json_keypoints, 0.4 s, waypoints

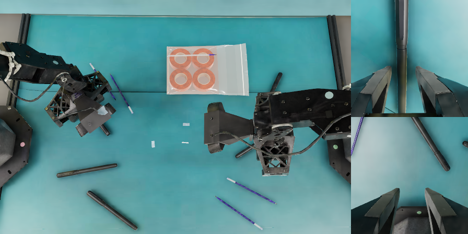R -16 -184 149, 1 -18 -98, 100 1 1, 26. L 92 228 15, -10 -6 -99, -64 76 2, 25. Camera -167 7 801, 30 0 -95, 1 -100 0
{"right": {"points": [-16.9, -161.6, 266.7, -38.3, -183.9, 148.5, 7.3, -183.3, 148.9]}, "left": {"points": [104.3, 234.8, 134.4, 77.7, 244.8, 15.7, 106.7, 210.4, 14.8]}}

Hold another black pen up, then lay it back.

{"right": {"points": [-16.9, -161.4, 266.9, -38.4, -183.6, 148.7, 7.5, -183.1, 149.1]}, "left": {"points": [101.5, 235.2, 155.9, 74.3, 247.0, 37.3, 103.6, 210.6, 36.2]}}
